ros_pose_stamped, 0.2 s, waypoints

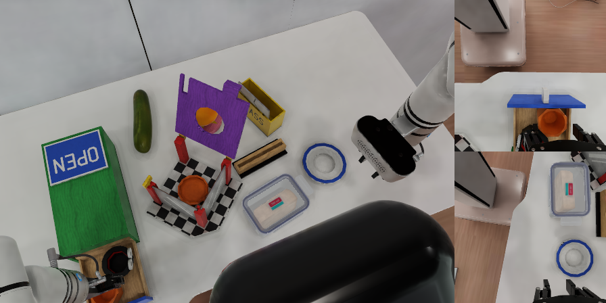R 238 -300 134, 0 0 -100, 98 18 0, 33. L 218 263 76, 6 1 -100, 1 100 1, 62. Camera 99 56 767, 38 -15 -91, -36 -93 0
right_pose: {position: {x: 0.2381, y: -0.3002, z: 0.1343}, orientation: {x: -0.641, y: -0.767, z: 0.001, w: 0.002}}
right_gripper: {position: 0.0334}
left_pose: {position: {x: 0.2180, y: 0.2635, z: 0.0763}, orientation: {x: 0.006, y: 1.000, z: 0.004, w: 0.030}}
left_gripper: {position: 0.0625}

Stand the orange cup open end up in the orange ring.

right_pose: {position: {x: 0.2378, y: -0.2998, z: 0.1338}, orientation: {x: -0.640, y: -0.768, z: 0.004, w: -0.004}}
right_gripper: {position: 0.0342}
left_pose: {position: {x: 0.2163, y: 0.2626, z: 0.0551}, orientation: {x: 0.005, y: 1.000, z: 0.003, w: 0.026}}
left_gripper: {position: 0.0632}
